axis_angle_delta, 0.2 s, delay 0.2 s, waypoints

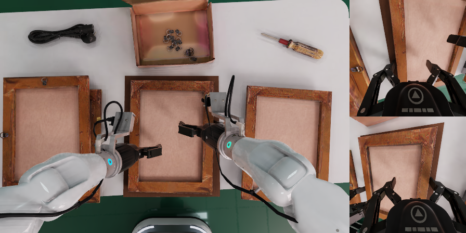R 485 -83 18, 24 25 -94, 4 -97 -25, 103. L 415 77 16, 11 -26 -96, -4 -97 25, 98. Camera 447 -6 856, 7 -1 -100, 0 -100 1

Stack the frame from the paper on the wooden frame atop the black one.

right position: -0.1 3.0 2.3; rotation: 0.97 -0.03 0.24 3.2; gripper: 10.0
left position: 1.0 -2.8 2.5; rotation: -0.93 -0.37 -0.07 3.3; gripper: 9.5
